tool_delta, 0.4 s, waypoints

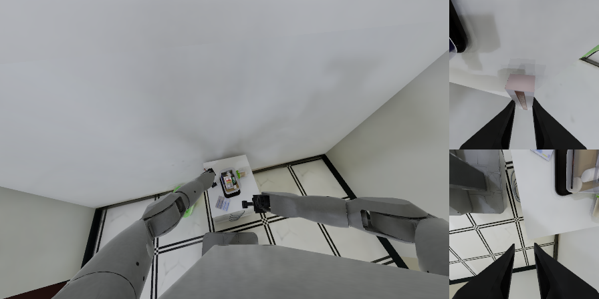R 212 937 168, 0 100 8, -5 -8 100, 33. L -133 1035 426, -14 87 47, -84 14 -52, 29. Base. Camera 1074, 0 84 54, 100 0 0

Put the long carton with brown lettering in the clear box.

L487508449498501501495 B500500500
